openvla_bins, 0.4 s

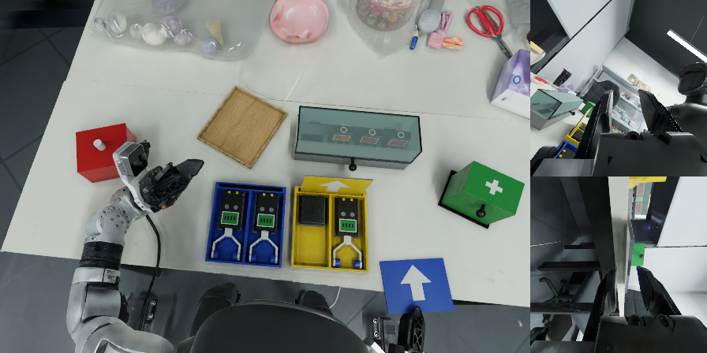R 275 253 644, 26 -90 35, 2 -35 -93, 26. L -111 -8 533, 79 -35 -50, -25 55 -79, 35. Camera 692, 0 -35 -94

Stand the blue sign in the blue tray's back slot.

129 123 130 128 128 128 77 128 128 128 128 128 128 105
